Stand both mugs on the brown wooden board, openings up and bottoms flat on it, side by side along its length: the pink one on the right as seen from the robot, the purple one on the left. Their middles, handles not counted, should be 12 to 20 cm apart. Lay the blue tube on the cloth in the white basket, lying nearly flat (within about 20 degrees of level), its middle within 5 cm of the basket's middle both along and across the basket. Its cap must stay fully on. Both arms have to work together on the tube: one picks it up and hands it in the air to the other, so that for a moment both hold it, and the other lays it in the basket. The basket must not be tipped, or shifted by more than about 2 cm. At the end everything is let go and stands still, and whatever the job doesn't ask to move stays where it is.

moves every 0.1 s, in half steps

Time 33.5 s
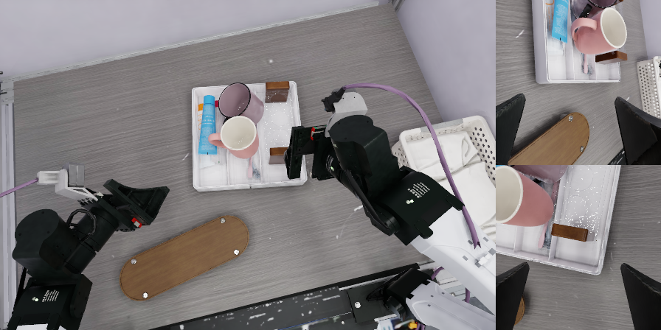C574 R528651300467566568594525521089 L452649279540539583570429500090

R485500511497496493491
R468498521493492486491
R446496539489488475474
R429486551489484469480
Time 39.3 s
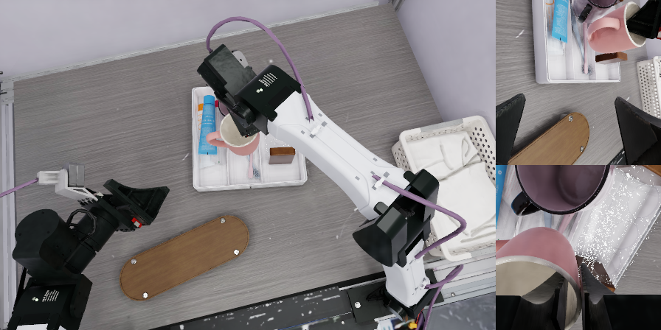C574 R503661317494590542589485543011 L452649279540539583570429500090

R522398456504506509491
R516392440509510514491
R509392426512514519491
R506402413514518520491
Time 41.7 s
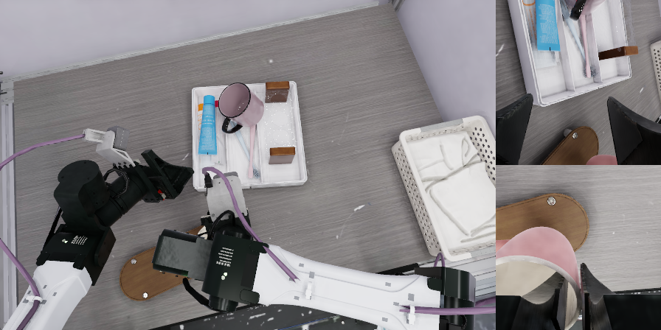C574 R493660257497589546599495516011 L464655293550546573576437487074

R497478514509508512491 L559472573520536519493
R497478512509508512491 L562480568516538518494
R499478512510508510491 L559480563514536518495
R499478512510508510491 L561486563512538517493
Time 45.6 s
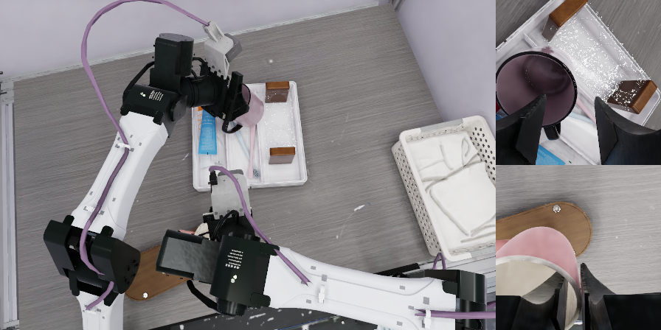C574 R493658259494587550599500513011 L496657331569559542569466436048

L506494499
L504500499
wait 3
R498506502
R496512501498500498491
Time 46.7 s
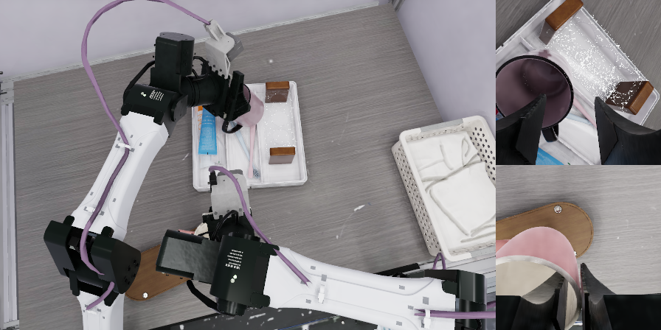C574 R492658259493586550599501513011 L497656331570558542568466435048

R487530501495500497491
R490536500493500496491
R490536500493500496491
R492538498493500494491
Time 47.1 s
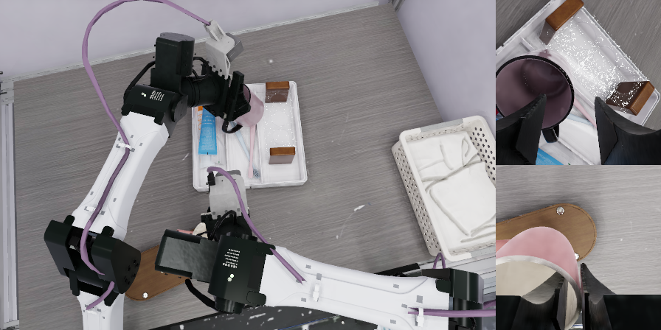C574 R491659259493586550599501513011 L497656331570558542568466435048

R493538496493500496491
R495536497493500496491
R497538497493500496491
R495536497493500496491
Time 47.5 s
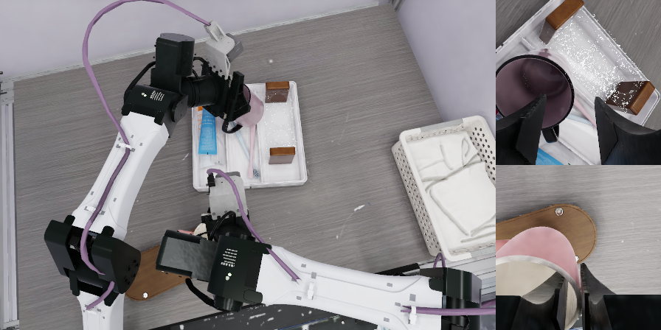C574 R491662259493587550599500513011 L497657331570558542568466435048

R493534496493500496491
R495536497493500496491
R495538497493500496491
R497538495493500496491
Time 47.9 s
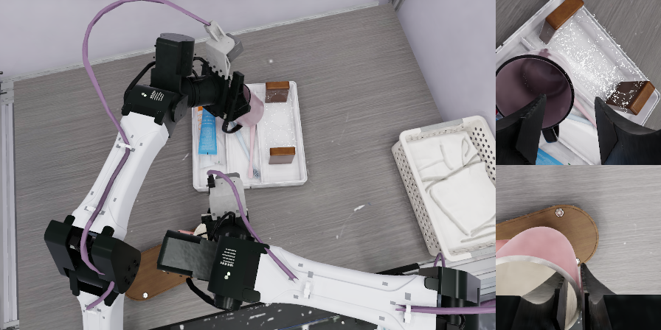C574 R491664259493587550599500513011 L497657331570558542568466435048

R495538495493498496491
R495538495493498496491
R495538497493500496491
R495538497493500496491
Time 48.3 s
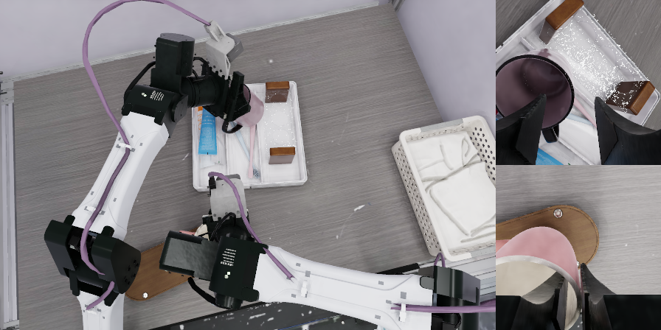C574 R491667259493587550599500513011 L497657331570558542568466435048

R495540495493500496491
R495538495493498496491
R497538495493498496491
R497538497493500496491
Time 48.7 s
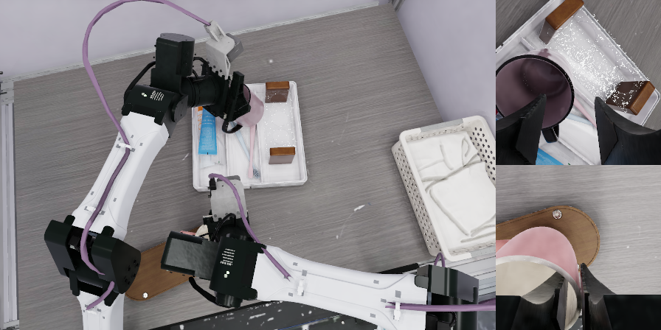C574 R491669259493587550599500513011 L497657331570558542568466435048

R497538495493500496491
R500500500500500500491
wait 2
R501502504
R501502504500502500523 L508512500
R502502502500502500523 L518528502500500502500
R502502502500500500521 L526540502
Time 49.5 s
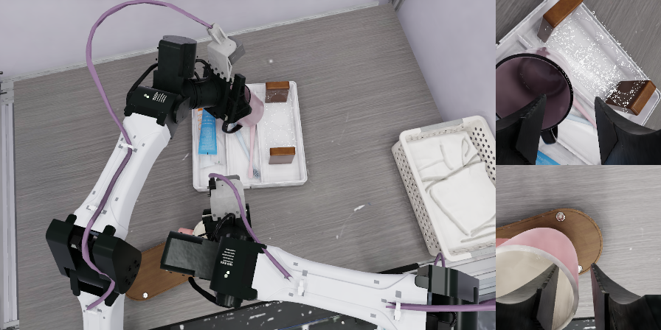C574 R490669260492586551599502512031 L498658330570558541567466434048

R507504497 L529544507500500502500
R509484498 L524548510
R511464496497498493500 L515550514497496503500
R513436497497498493500 L505544515497494503500
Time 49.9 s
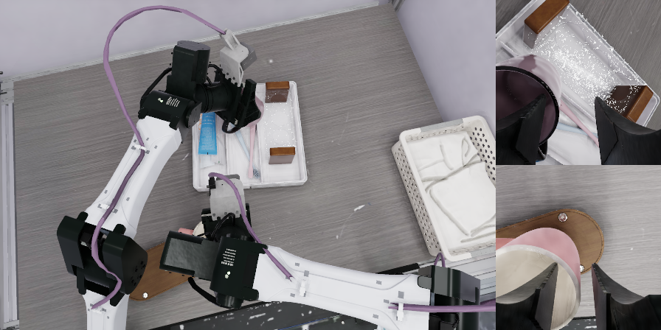C574 R489666260491586551599503512032 L503662329571558539565466432048

R513412499497500495500 L497536514497494503500
R517418498495500493500 L494528515499494504500
R542432514491502494500 L493522513499494504500
R563448529489506495500 L493522513499494504500
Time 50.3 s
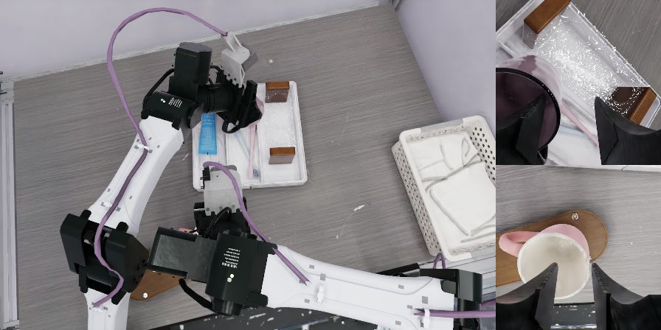C574 R488654262488585552599507510032 L503663329571558539565465432048

R575456542486508499500 L493524513499494504500
R577460548481508504508 L493524513499494504460
R575474542478504505508 L493524511499494504460
R575490540474502504506 L493524511499494504464
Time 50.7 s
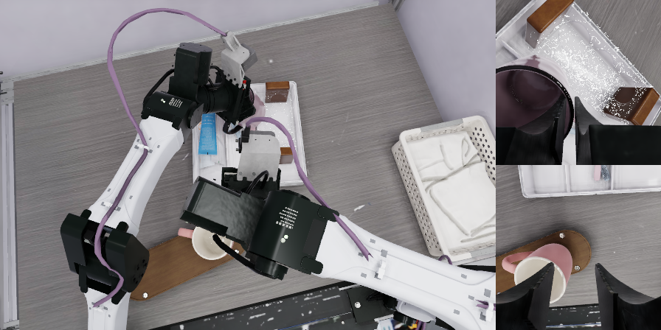C574 R499644273487585552599515499039 L503663330571558540566466433009

R555508519478498499500 L496520509497494503491
R545506520477496503505 L496518509498496502493
R542504522476496507505 L496518509498496502493
R550498534475498513500 L496518509498496502493
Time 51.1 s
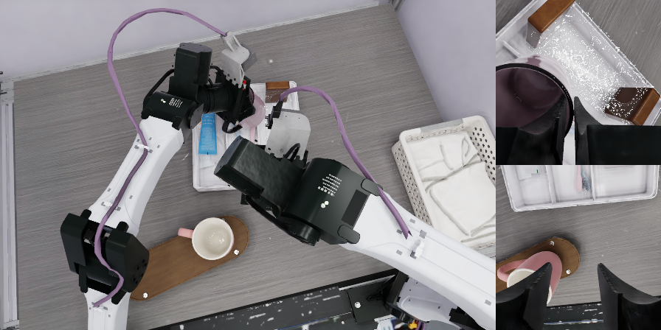C574 R507642280487587547598519493044 L503663330571558540566466433008

R543498528479498510500 L496518507
R537494525480496514505 L496518507
R533496526478494514505 L496518507
R541494536476496517500 L496518509
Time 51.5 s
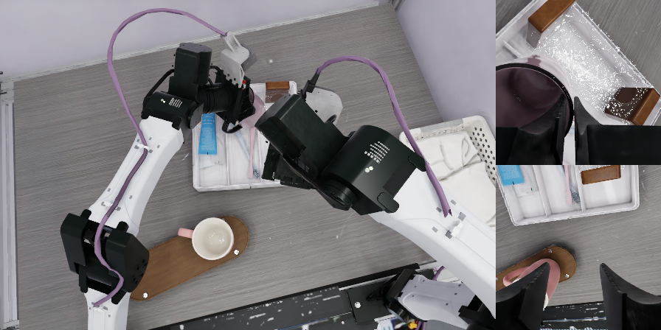C574 R516639288484589544596524485048 L503663330570558540566466433008

R534496530480496514500 L496518507
R528486529481496518505 L496518507
R524476530483494521505 L498518508
R532468540482496525500 L498518508
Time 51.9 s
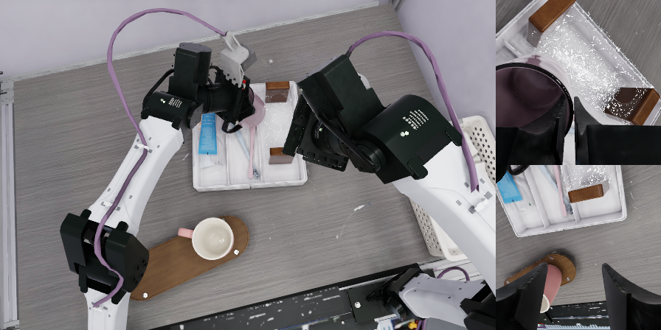C574 R524636296480589541592531477053 L503663330570558540566466433008

R527478533481496518500 L498518508
R526490531478494517505 L497506505
R524498528476492517505 L495494503
R532494538475494521500 L495482503
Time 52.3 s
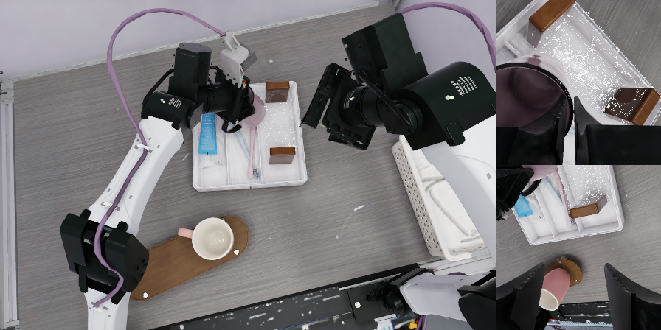C574 R530632303476589540589536472057 L502663330570558540567466434008

R528496531478496517500 L496482501
R521494525479492518500 L495452497
R512494517479490518500 L494424490
R507496514479490518500 L492416490
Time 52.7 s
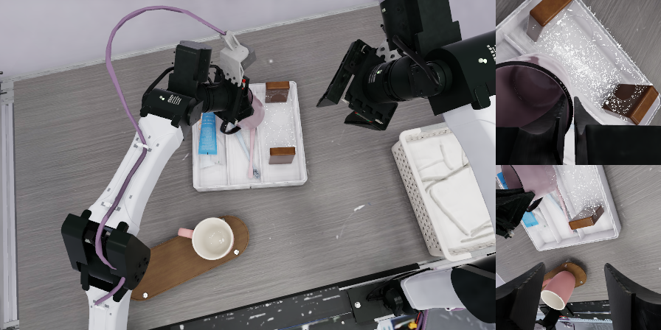C574 R538629312473589538585540465057 L502663329569562538568464436008

R503502507482490514500 L486394482506500501494
R492510492483488511500 L477376476511500505494
R481510483486486509500 L471372473513500505494
R479508485488486509500 L458366458514500509494
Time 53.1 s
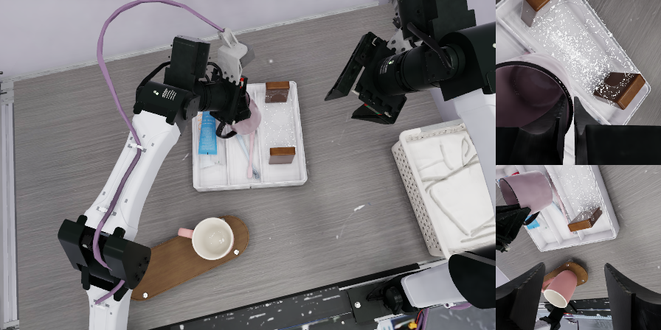C574 R540629313472589536583541463057 L500659325566567534570462439008

R480508489490486510500 L449356447520502511494
R479508491490488510500 L456358457523504507494
R481508492490488508500 L470366471526504502494
R481508492490488508500 L462372469526504504494
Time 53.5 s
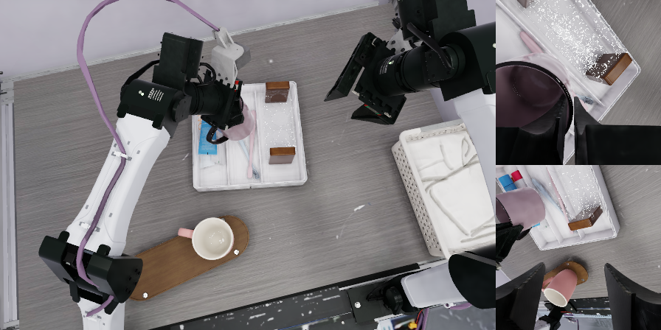C574 R540629313472589535583541463057 L496651319563570534571466438008

R481508492490488508500 L463396473523504505494
R481508492490488508500 L450408451521502509494
R481508492490488508500 L439410435520502511494
R481508492490488508500 L430408422522502511494
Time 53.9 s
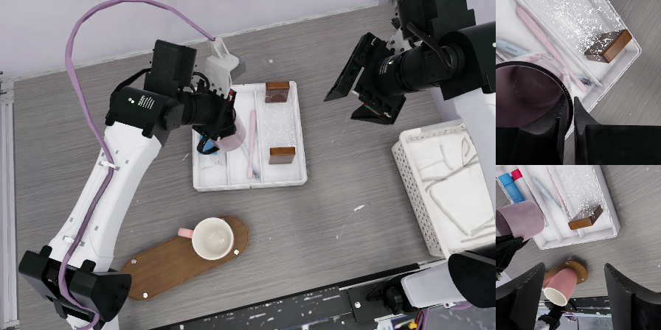C574 R540629313471589534584541464057 L491651311559575531572468439008

R483508492490490508500 L444400448527502506494
R487506493492492506500 L446408451529504507494
R491500494497494505500 L446426449527504506494
R495496495 L440448433522504509494
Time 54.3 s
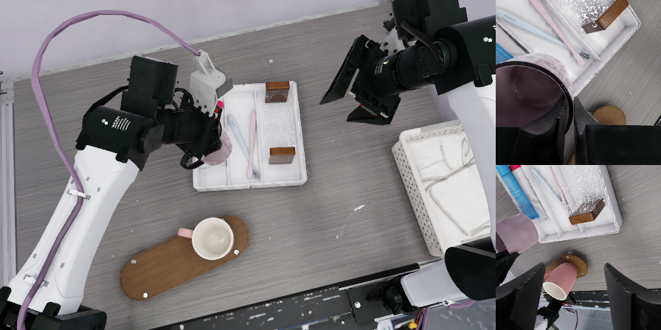C574 R538630312468590530584542465057 L485647300556577531573472438008

R497496497 L449448447523502507494
R498496498 L449442453527502506494
R498496498 L451440454529504507494
R498496498 L444450442527504508494
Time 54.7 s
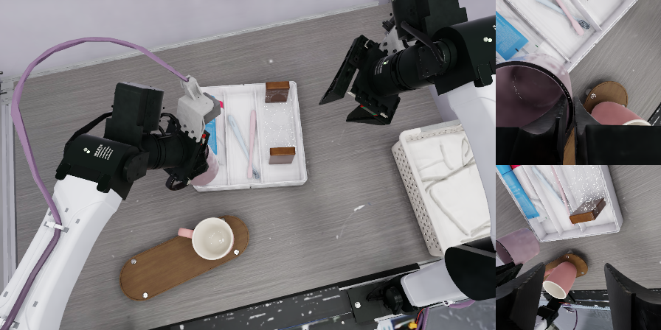C574 R538630312468590530584542466057 L478648290553579530574475438008

R498496498 L451450454525504508494
R498496498 L451452454525502508494
L450458450523504507494
L443468434520504511494
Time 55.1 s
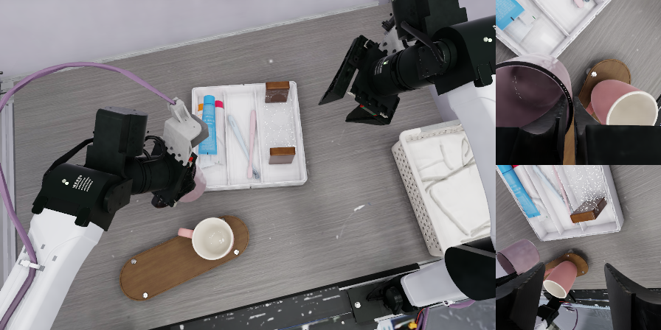C574 R538630312467590530584542466057 L472648280550581532574479437008

L450466448519502508494
L449466447518502510494
L447472443518504510494
L441482427515504514494
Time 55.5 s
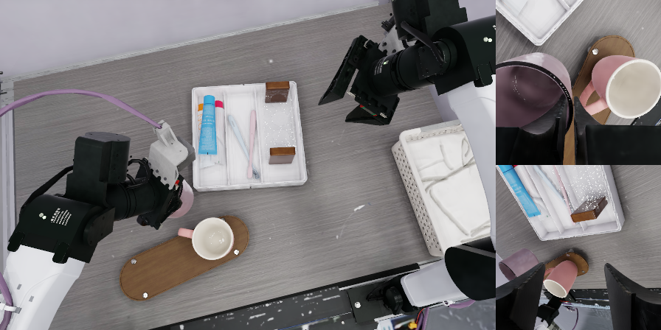C574 R538630312466589530584543466057 L466649271547582533575483436008

L448480439514504511494
L451478437514504511494
L451482437514504511494
L444494423511504515494
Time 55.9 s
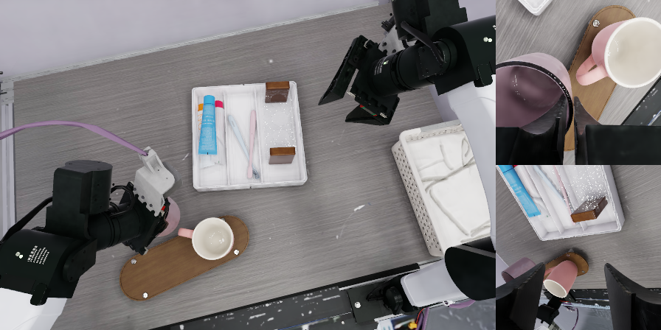C574 R538630312466589530584543466057 L460649261544583534575487436008

L451490435509502512494
L458494433509504512494
L465500430509504514494
L463510418507504516494
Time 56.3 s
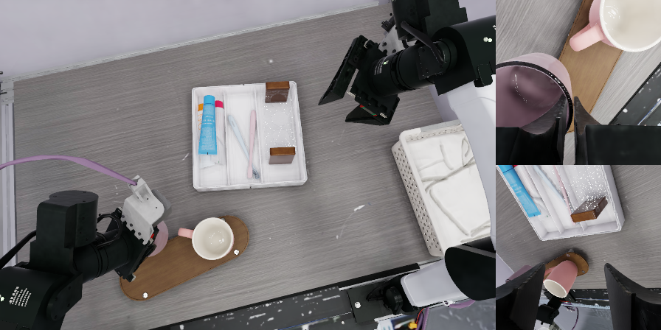C574 R538630312466589530584543466057 L455651251540585535576490436008

L477514415507504516494
L488514426507504514494
L499514440508504512494
L501512451506500510494
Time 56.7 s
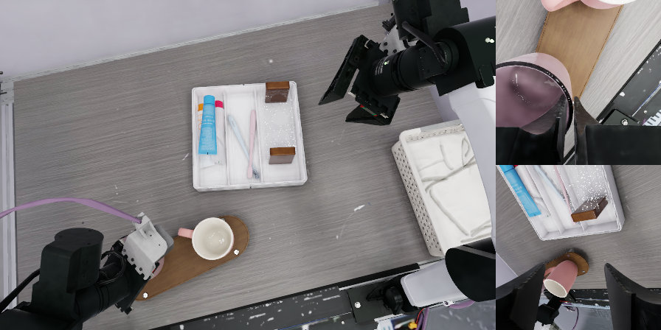C574 R538629312466589530584543466057 L454654240537586534574494433008

L497508467506496508494
L496504474506494508494
L496500481505494505494
L497500485505494505494
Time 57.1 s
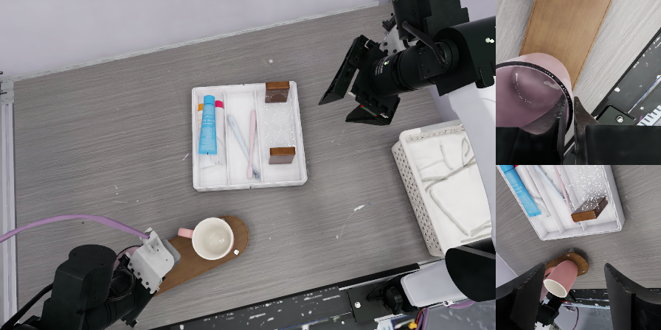C574 R538629312466589530584543466057 L456657235535587534574496433008

L497500487505496505494
L495500485507496506494
L497500487507496506494
L496498489507496504494
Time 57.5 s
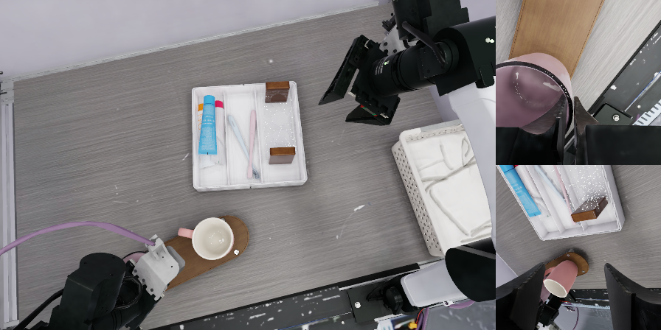C574 R538629312466589530584543466057 L457658232534588533574497433008

L493496494507494504494
L492494500508494502494
L491492502508496502494
L491490504508498502494
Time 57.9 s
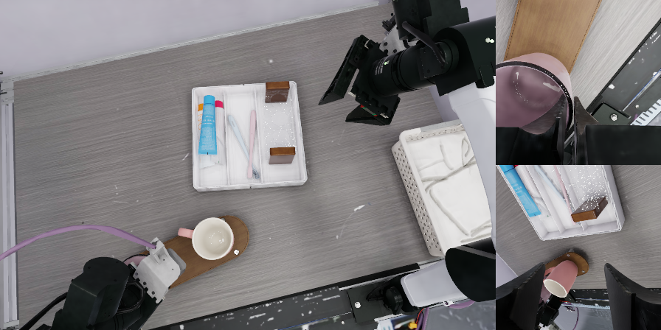C574 R538629312466589530584543466057 L457659231533588533575497434008

L491490504508498502494
L493490505508498502494
L493490505508498502494
L493490505508498502494
L493490505508498502494
L493490505508498502494
L493490505508498502494
L495492503506498501494
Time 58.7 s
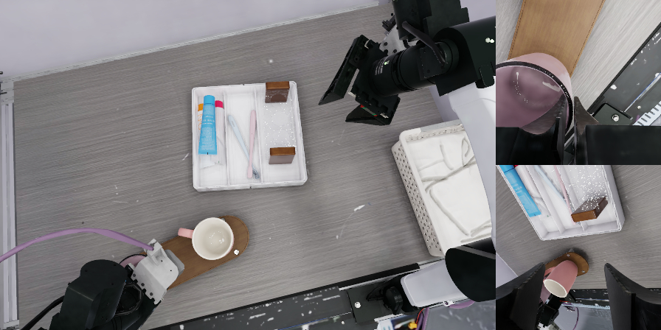C574 R538629312466589530584543466057 L456658231532588536575499434008

L497496503
L498498502
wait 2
L500504502
L497508503502500498494
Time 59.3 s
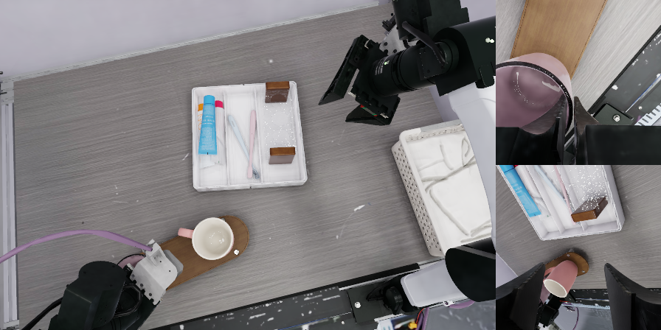C574 R538629312466589530584543466057 L456658231532588536576500435008

L497512503
L497514505
L500514508505502495494
L501512513505502495494
